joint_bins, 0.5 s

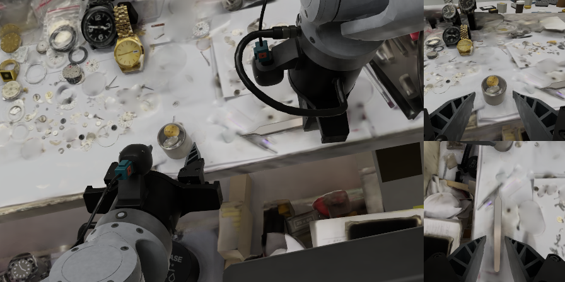R joints -6 -77 -34 -74 63 29 27, 411 55 20, 1 33 -94, 100 0 1, 23. L joints 86 -28 -35 -111 -61 1 34, 401 207 20, 80 -14 -58, -18 -98 -1, 49. Camera 3 1 854, 43 17 -89, -13 -96 -25

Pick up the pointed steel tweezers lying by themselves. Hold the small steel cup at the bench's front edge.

146 137 134 109 134 140 132 74 144 159 126 93 122 116 141 154
